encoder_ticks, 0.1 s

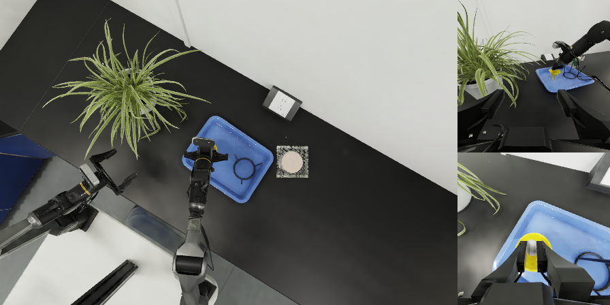R joints 26 131 -110 3 40 -2, 513 -27 107, 52 27 -81, 46 -89 0, 8. L joints -17 63 -17 7 -25 -6, 300 188 196, 91 -32 -25, -33 -94 -1, 96. Camera 441 -170 1126, 10 6 -99, 52 -85 0
2349,3543,797,2086,2505,2026,8,1854,2762,1859,2122,1767,1982,96

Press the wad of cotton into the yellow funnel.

2349,3545,802,2089,2505,2022,3,1854,2762,1859,2122,1767,1982,97
